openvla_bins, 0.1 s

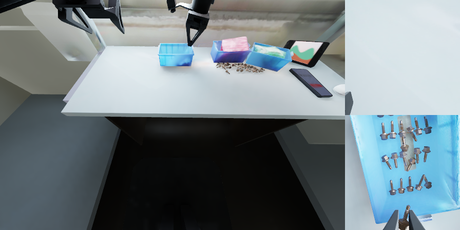R 72 -290 385, -15 48 86, 15 -85 50, 9. L -205 -265 296, 0 3 100, 100 0 0, 99. Base. Camera 273, 0 -50 -87

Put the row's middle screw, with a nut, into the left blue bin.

120 129 131 128 127 130 0 128 128 128 128 128 128 252 128 128 128
